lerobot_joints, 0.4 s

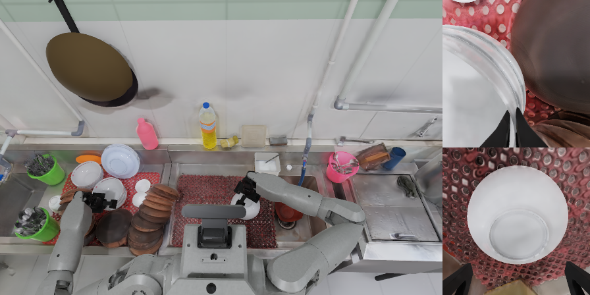R joints -61 -54 82 117 23 -3 83, 449 -143 396, 1 1 -100, 49 87 1, 88. L joints -35 60 31 -100 -25 -9 75, 393 631 380, 20 -3 -98, -98 6 -20, 5. Camera -94 -37 1651, 57 3 -82, 2 -100 -2
{"right_j1.pos": -60.7, "right_j2.pos": -53.7, "right_j3.pos": 82.0, "right_j4.pos": 116.7, "right_j5.pos": 23.3, "right_j6.pos": -2.9, "right_j7.pos": 82.8, "right_grip.pos": 98, "left_j1.pos": -34.9, "left_j2.pos": 59.9, "left_j3.pos": 30.6, "left_j4.pos": -100.2, "left_j5.pos": -25.4, "left_j6.pos": -9.1, "left_j7.pos": 74.6, "left_grip.pos": 6}

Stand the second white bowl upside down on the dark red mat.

{"right_j1.pos": -60.7, "right_j2.pos": -53.7, "right_j3.pos": 82.0, "right_j4.pos": 116.7, "right_j5.pos": 23.3, "right_j6.pos": -2.9, "right_j7.pos": 82.8, "right_grip.pos": 100, "left_j1.pos": -34.5, "left_j2.pos": 60.3, "left_j3.pos": 34.2, "left_j4.pos": -101.7, "left_j5.pos": -23.9, "left_j6.pos": -8.4, "left_j7.pos": 79.2, "left_grip.pos": 0}
